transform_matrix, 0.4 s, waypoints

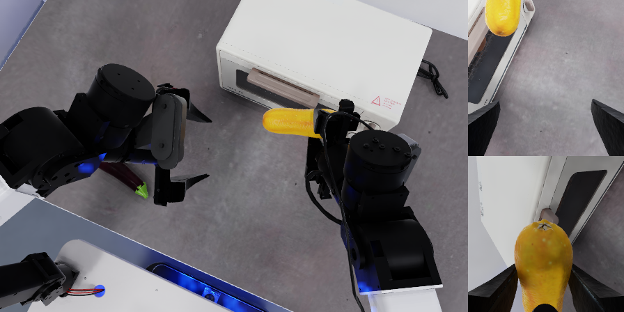R 439 -49 250, 66 45 -61, -58 -22 -79, 45. L 333 104 249, 38 -55 -75, -91 -35 -21, 84. Camera 231 1 759, 21 10 -97, 40 -92 -1
right matrix: 0.487 -0.577 0.656 0.439 -0.866 -0.219 0.450 -0.049 -0.116 -0.787 -0.606 0.250; gripper: 0.045
left matrix: 0.145 -0.914 0.378 0.333 -0.760 -0.348 -0.550 0.104 0.634 -0.207 -0.745 0.249; gripper: 0.084

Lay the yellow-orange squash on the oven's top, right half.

right matrix: 0.203 -0.628 0.751 0.570 -0.968 -0.015 0.249 -0.110 -0.145 -0.778 -0.612 0.261; gripper: 0.028
left matrix: 0.001 -0.990 0.144 0.297 -0.797 -0.088 -0.597 0.232 0.604 -0.114 -0.789 0.168; gripper: 0.085
